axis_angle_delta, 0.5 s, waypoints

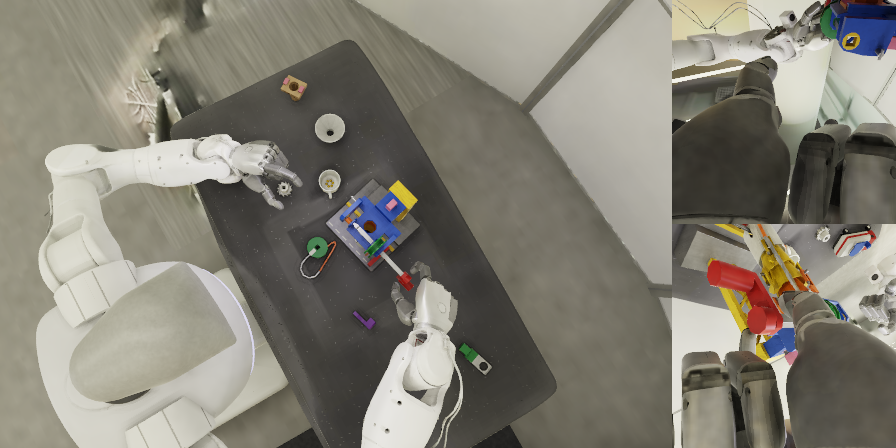R 537 -125 275, -7 49 -87, -98 -17 -2, 37, tips -50 -74 197, -46 -117 196, -23 -77 97, -4 -81 91, 15 -88 82. L 408 172 286, 34 -93 -16, 69 13 71, 73, tips -54 57 200, -53 143 199, -21 75 100, -1 76 94, 18 83 84. Camera 385 -87 1322, 8 14 -99, 87 -50 0

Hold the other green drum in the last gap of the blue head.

right position: 0.1 -1.4 2.4; rotation: -0.98 -0.15 0.12 0.3; gripper: 3.9; thumb: 0.0 0.0 0.0; index: 0.0 0.1 0.0
left rotation: 0.66 0.35 -0.66 0.1; gripper: 7.6; thumb: 0.0 0.0 0.0; index: 0.0 0.0 0.0
